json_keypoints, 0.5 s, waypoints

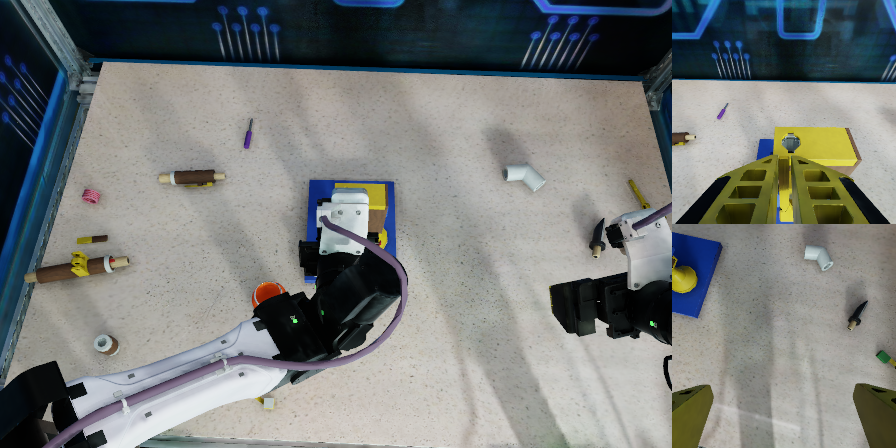R 248 -281 228, 55 15 -82, 26 -97 0, 91. L 345 34 202, 95 2 -31, 2 -100 1, 6. Camera 34 34 826, 43 1 -90, 4 -100 1
{"right": {"points": [181.3, -298.9, 326.2, 233.1, -227.9, 227.5, 262.0, -335.0, 227.9]}, "left": {"points": [230.5, 31.9, 238.4, 345.0, 21.0, 201.8, 344.5, 47.0, 201.5]}}

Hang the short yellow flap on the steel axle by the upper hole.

{"right": {"points": [180.9, -298.9, 326.2, 232.9, -227.8, 227.6, 261.8, -335.1, 228.0]}, "left": {"points": [229.9, 32.5, 234.3, 343.7, 25.3, 195.7, 343.3, 45.3, 195.8]}}
